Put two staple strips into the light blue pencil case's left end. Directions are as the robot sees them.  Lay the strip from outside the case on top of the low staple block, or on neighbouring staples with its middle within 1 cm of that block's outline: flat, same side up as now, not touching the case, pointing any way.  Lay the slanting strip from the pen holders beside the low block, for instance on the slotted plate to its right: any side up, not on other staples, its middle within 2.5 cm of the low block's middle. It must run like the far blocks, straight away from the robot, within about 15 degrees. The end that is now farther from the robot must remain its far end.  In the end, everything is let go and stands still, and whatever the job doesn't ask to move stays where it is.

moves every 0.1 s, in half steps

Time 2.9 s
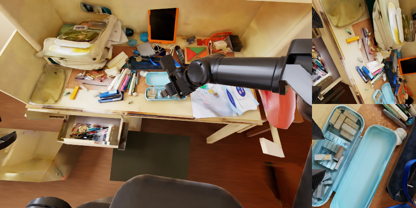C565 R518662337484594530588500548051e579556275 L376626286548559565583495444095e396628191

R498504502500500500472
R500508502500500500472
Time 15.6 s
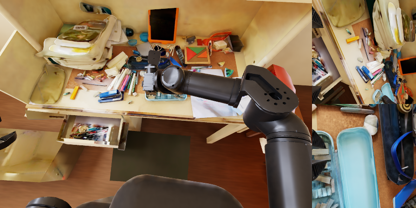C565 R502662344503592539599502488020e572583280 L376626286548559565583495444095e396628191

R548502500533524506500
R554506492535524507500
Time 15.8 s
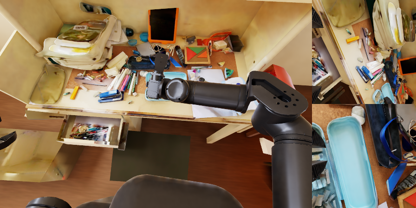C565 R507662345505586552598507479022e578586278 L376626286548559565583495444095e396628191

R549508490535524507500
R535508489522516504500
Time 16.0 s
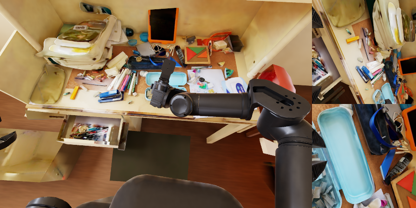C565 R512662345508579561595512472022e582589277 L376626286548559565583495444095e396628191

R517510487508506501500
R508502497
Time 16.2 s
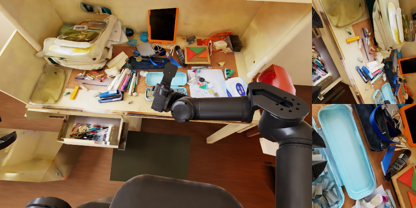C565 R513662344508577563595514471022e583590276 L376626286548559565583495444095e396628191

R504502498
hold
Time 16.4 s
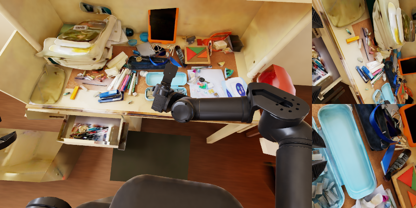C565 R513663344508577563595513471022e583591276 L376626286548559565583495444095e396628191

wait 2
R502504498
R502506498
R502516498500500502500
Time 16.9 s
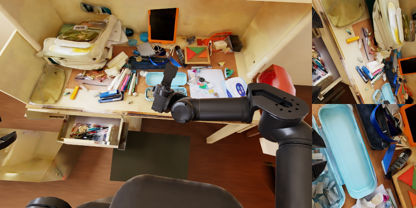C565 R513663344508577563595514471022e583591276 L376626286548559565583495444095e396628191

R502522498500498504500
R504526496
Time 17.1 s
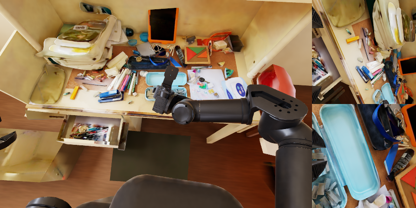C565 R514666344507577563595515472022e584592275 L376626286548559565583495444095e396628191

R502522498500500502500
R500518500
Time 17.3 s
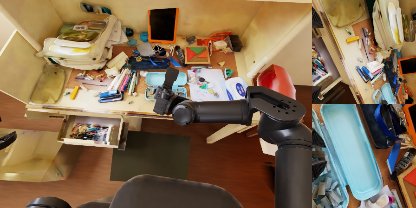C565 R514668344506577563595516471022e584593275 L376626286548559565583495444095e396628191

R500514500
R500508500
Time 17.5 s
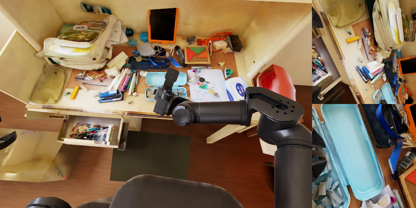C565 R514669344506577563595516471022e584594275 L376626286548559565583495444095e396628191

R498504500
hold
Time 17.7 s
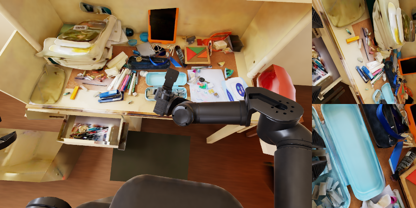C565 R514669344506577563595516471022e584594275 L376626286548559565583495444095e396628191

hold
hold
hold
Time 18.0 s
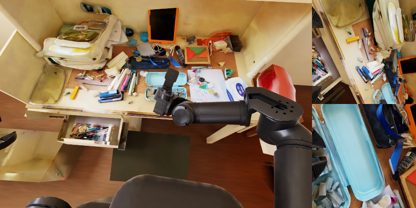C565 R514669344506577563595516471022e584594275 L376626286548559565583495444095e396628191

R498500500500500500486
R498500500500500500486
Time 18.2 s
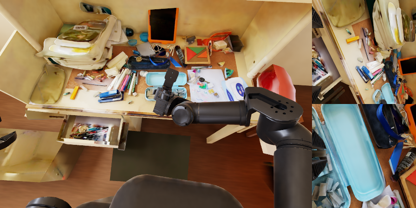C565 R514669344506577563595516472015e584594275 L376626286548559565583495444095e396628191

R500500500500500500490
hold
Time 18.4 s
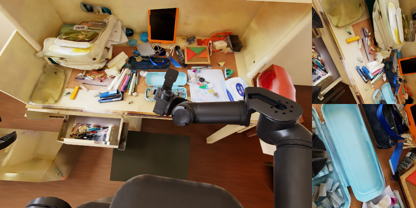C565 R514669344506577563595516472011e584594275 L376626286548559565583495444095e396628191

hold
hold
R500488500
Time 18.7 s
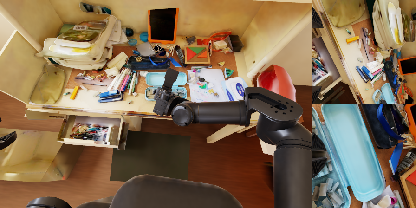C565 R514669344506577563595516472011e584594275 L376626286548559565583495444095e396628191

R500476500
R496468500498498500500
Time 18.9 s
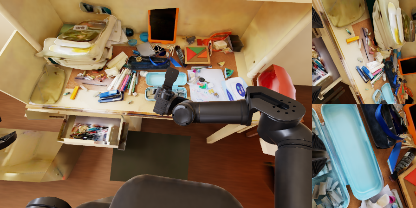C565 R514667343506578563595515472011e584593275 L376626286548559565583495444095e396628191

R494466500
R482478501486492497500
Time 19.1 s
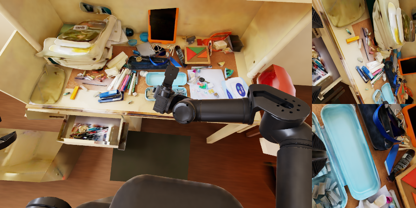C565 R513665343506580560595514473011e584591276 L376626286548559565583495444095e396628191

R470490500474484496500
R456486507467480494500
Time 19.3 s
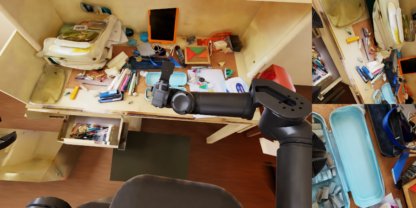C565 R509665342504586550597509478011e581588277 L376626286548559565583495444095e396628191

R452488508461476493500
R453486510465478495500
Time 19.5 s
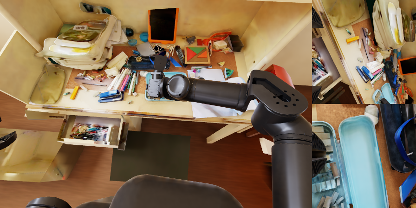C565 R504665341502593537599503487011e574584279 L376626286548559565583495444095e396628191

R465486513471484494500
R477492510482490497500
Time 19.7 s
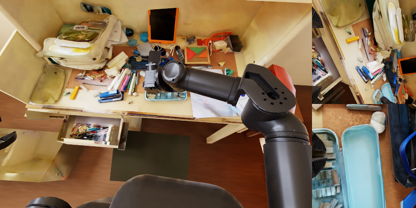C565 R501664341502596528600500493011e568583280 L376626286548559565583495444095e396628191

R489492511492498499500
R498496504e492514499
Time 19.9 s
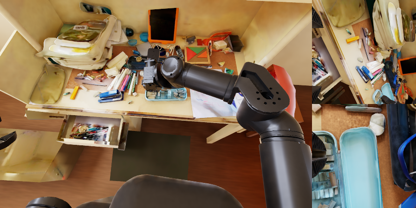C565 R500664342502597526600499493011e565583280 L376626286548559565583495444095e396628191

R498496502e500514498
hold
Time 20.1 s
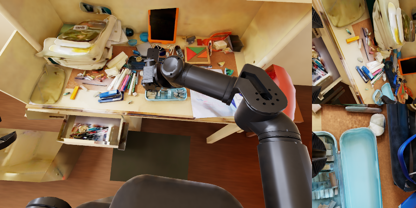C565 R500664342502597525600499493011e565584280 L376626286548559565583495444095e396628191

hold
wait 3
R498502502
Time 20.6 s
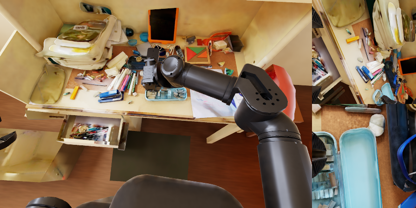C565 R500664343502597525600500493011e565584280 L376626286548559565583495444095e396628191

R498506504
R496514506
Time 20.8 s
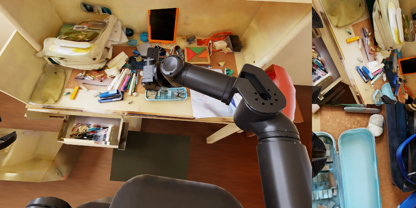C565 R500664343502597526600500493011e564584280 L376626286548559565583495444095e396628191

R496520506
R498520504
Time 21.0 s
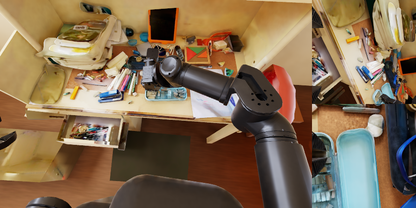C565 R499666344502597526600500493011e563585280 L376626286548559565583495444095e396628191

R500516502
R500510500e502518498
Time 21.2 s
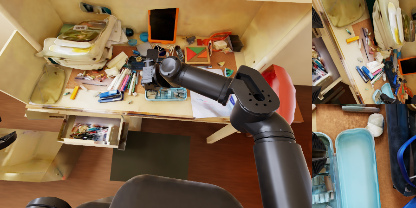C565 R499667344502597526600499493011e562586280 L376626286548559565583495444095e396628191

R502508498e504518498
R498504496
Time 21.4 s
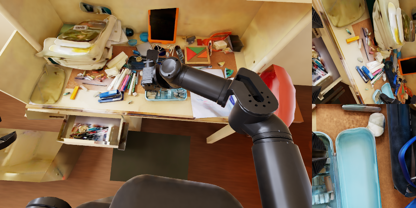C565 R499668344502597525600500493011e562588280 L376626286548559565583495444095e396628191

hold
hold
hold
R500502500
R502502500
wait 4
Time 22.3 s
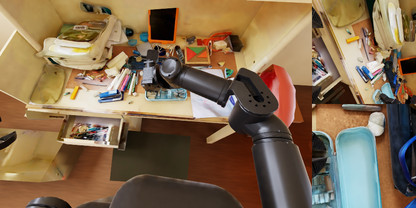C565 R499668344502597525600499493011e562588280 L376626286548559565583495444095e396628191

R500500500500500500510
R500498500500500500510
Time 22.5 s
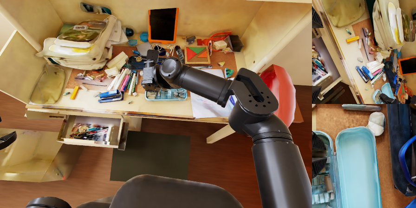C565 R499668344502597525600499493015e562588280 L376626286548559565583495444095e396628191

R500494500500500500508
R500492500
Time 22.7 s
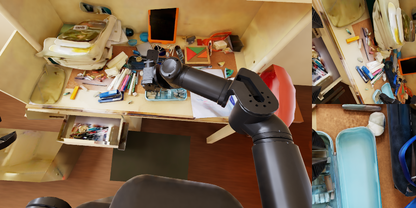C565 R499667344502597525600499493020e563588280 L376626286548559565583495444095e396628191

R500472498
R500454498
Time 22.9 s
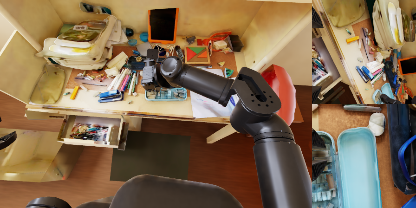C565 R500665343503597525600499493021e564586280 L376626286548559565583495444095e396628191

R497444482
R495446462
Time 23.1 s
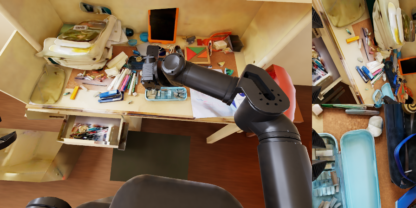C565 R500659341503597525600499492021e567584280 L376626286548559565583495444095e396628191

R491464440
R491480429
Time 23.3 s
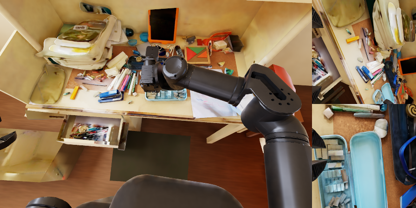C565 R499656335503597526600499492021e571584280 L376626286548559565583495444095e396628191

R492494444
R493500466
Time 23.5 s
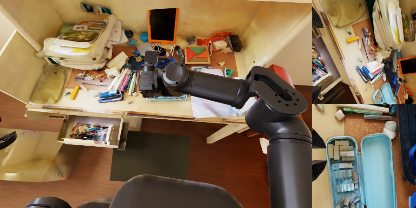C565 R498655330502597526600499493021e573584279 L376626286548559565583495444095e396628191

R499500488e506486500
Re502484502
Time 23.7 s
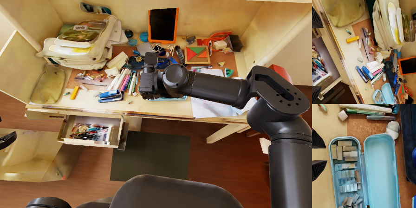C565 R498655329502597525600500493021e574583279 L376626286548559565583495444095e396628191

hold
hold
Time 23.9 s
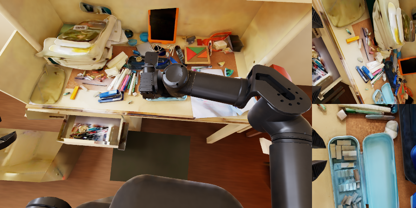C565 R498655329502597526600499493021e574582279 L376626286548559565583495444095e396628191

hold
hold
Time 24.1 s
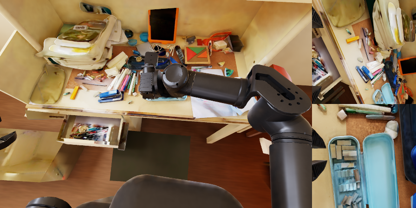C565 R498655329502597525600499493021e573582279 L376626286548559565583495444095e396628191

hold
hold
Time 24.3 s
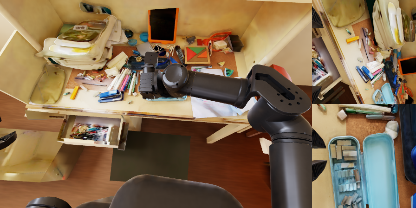C565 R498655329502597525600499493021e573582279 L376626286548559565583495444095e396628191

hold
hold
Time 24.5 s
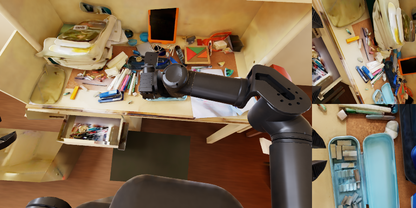C565 R498655329502597525600499493021e573582279 L376626286548559565583495444095e396628191

hold
hold
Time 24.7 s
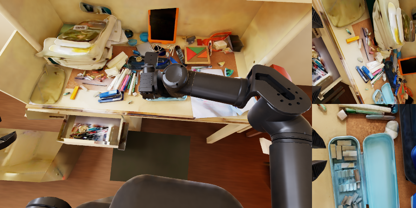C565 R498655329502597525600499493021e573582279 L376626286548559565583495444095e396628191

hold
hold
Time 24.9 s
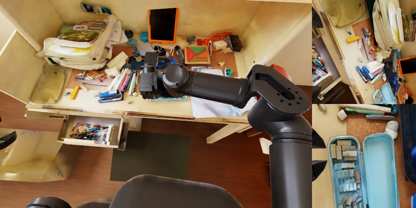C565 R498655329502597525600499493021e573582279 L376626286548559565583495444095e396628191

done
